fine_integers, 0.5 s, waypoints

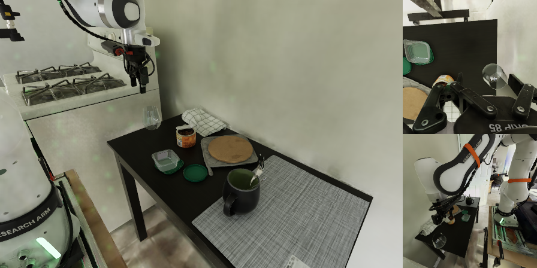R 414 304 235, -5 4 -100, 8 100 4, 88. Camera 88 -437 497, 57 63 -52, 75 -67 1
41355,30362,23506,-1217,-30903,-590,8767

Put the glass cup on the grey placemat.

48662,37690,16845,-1472,-31334,52,8767
